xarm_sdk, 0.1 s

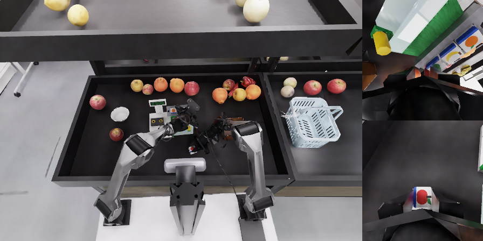R 320 -61 57, -22 61 -76, 95 31 -3, 30. L 483 -52 154, 70 -24 -67, 60 70 39, 28. Camera -160 -4 1084, 54 0 -84, -3 -100 -2
right.set_servo_cartesian([320.2, -61.2, 57.0, -177.8, -40.2, 106.5])
right.set_gripper_position(293)
left.set_servo_cartesian([482.9, -52.0, 154.0, 150.1, 39.2, 119.1])
left.set_gripper_position(282)

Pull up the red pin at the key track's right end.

right.set_servo_cartesian([320.3, -61.0, 57.0, -177.7, -40.2, 106.5])
right.set_gripper_position(0)
left.set_servo_cartesian([488.5, -63.9, 190.7, 144.6, 42.5, 111.8])
left.set_gripper_position(273)
